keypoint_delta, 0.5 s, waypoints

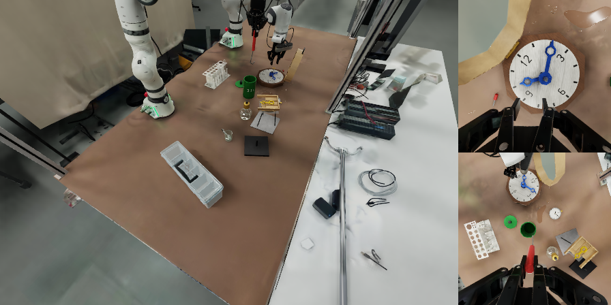R 130 434 1065, -1 100 0, 64 1 -77, 16. L 329 746 1338, -1 100 2, -95 0 -30, 44. Camera 857, -1 82 57, 100 2 0

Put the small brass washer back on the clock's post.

R425523369515501491487500512 L531541610514499480488499511
